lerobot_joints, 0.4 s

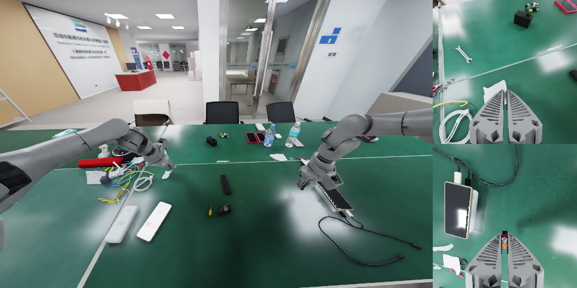R joints 73 -71 -150 -101 -66 52 21, 456 -434 68, 15 -8 -99, -19 98 -11, 15. L joints -1 69 55 -102 -100 63 26, 578 297 88, 41 -12 -91, -30 -96 0, 8. Base. Camera 50 27 647, 81 0 -58, -1 -100 -1
{"right_j1.pos": 73.3, "right_j2.pos": -70.6, "right_j3.pos": -149.5, "right_j4.pos": -100.5, "right_j5.pos": -66.4, "right_j6.pos": 51.9, "right_j7.pos": 21.4, "right_grip.pos": 12, "left_j1.pos": -0.8, "left_j2.pos": 69.1, "left_j3.pos": 55.2, "left_j4.pos": -102.2, "left_j5.pos": -100.2, "left_j6.pos": 62.7, "left_j7.pos": 26.3, "left_grip.pos": 6, "forward.pos": 0.0, "left.pos": 0.0, "turn_left.pos": 0.0}

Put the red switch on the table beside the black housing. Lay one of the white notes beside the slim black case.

{"right_j1.pos": 73.3, "right_j2.pos": -70.6, "right_j3.pos": -149.6, "right_j4.pos": -100.5, "right_j5.pos": -66.4, "right_j6.pos": 51.9, "right_j7.pos": 21.4, "right_grip.pos": 0, "left_j1.pos": -13.8, "left_j2.pos": 61.7, "left_j3.pos": 74.4, "left_j4.pos": -112.3, "left_j5.pos": -105.8, "left_j6.pos": 57.8, "left_j7.pos": 33.2, "left_grip.pos": 0, "forward.pos": 0.0, "left.pos": 0.0, "turn_left.pos": 0.0}
